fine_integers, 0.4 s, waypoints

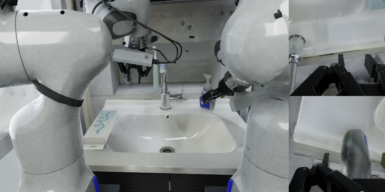R 537 -216 53, 69 28 -66, -44 89 -9, 89. L 508 113 157, 41 14 -90, 5 98 17, 42. Camera -305 -6 375, 94 9 -34, 8 -100 -5
53686,-21620,5315,-5738,22286,1305,8880,50754,11328,15739,1190,27142,2210,4240

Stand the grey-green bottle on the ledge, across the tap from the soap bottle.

50900,-21758,7296,-4317,23278,995,8880,52150,12697,18998,-934,23433,2584,3898
